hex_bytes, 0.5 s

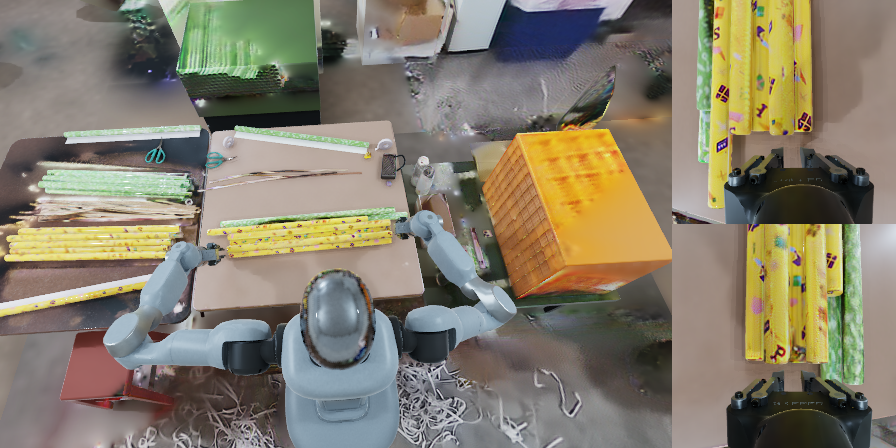R 236 1395 684, -23 89 39, -8 -41 91, 20. L -501 1414 586, 16 89 43, 8 42 -90, 20. Camera 1435, -1 89 45, 100 1 0

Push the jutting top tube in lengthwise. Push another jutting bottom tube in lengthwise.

9EBA046FF85E882821CE363B78B7E6800800800CD5
